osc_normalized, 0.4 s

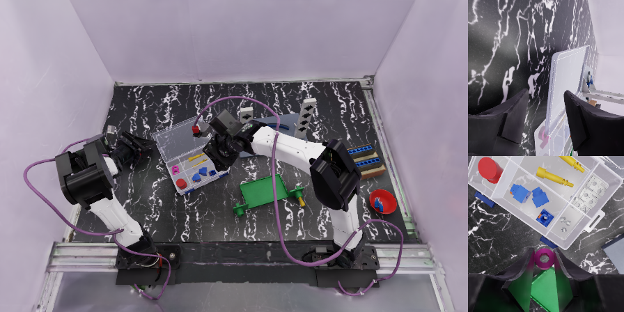R 283 84 99, 17 52 -84, 88 -46 -11, 25. L 391 351 46, 81 -41 -41, 21 -45 87, 45. Camera -186 13 939, 51 2 -86, 1 -100 -2

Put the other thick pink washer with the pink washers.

[0.048, 0.287, -0.040, 0.101, -0.074, 0.154, 0.67, 0.000, 0.000, 0.000, 0.000, 0.000, 0.000, -0.07]
